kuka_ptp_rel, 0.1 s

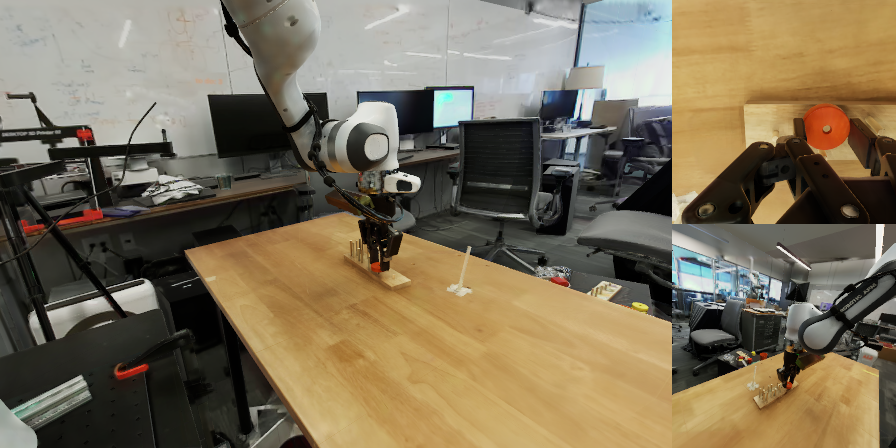R joints 18 47 -2 -96 1 143 20, 643 195 40, -1 -1 -100, 8 100 -1, 36. Camera 202 -355 360, 49 82 -30, 85 -53 -6

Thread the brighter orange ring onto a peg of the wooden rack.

GRIP(0.1)
